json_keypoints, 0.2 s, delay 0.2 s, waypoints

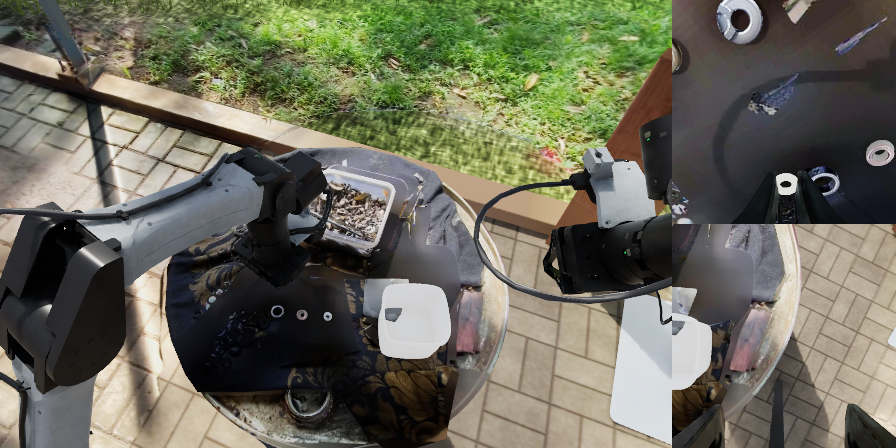R 280 -282 258, 41 5 -91, 16 -99 2, 59. L 335 100 47, -5 3 -100, -53 -85 0, 11. Camera 19 -24 696, 55 4 -83, 8 -100 0
{"right": {"points": [231.4, -287.5, 367.8, 273.9, -242.8, 257.5, 286.7, -321.0, 259.2]}, "left": {"points": [341.4, 95.9, 166.4, 327.1, 86.3, 46.6, 343.6, 112.7, 46.6]}}

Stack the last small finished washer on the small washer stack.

{"right": {"points": [231.9, -287.3, 367.5, 274.2, -242.3, 257.1, 287.1, -321.4, 259.0]}, "left": {"points": [303.8, 73.2, 188.5, 294.5, 64.9, 68.5, 309.8, 84.0, 68.5]}}
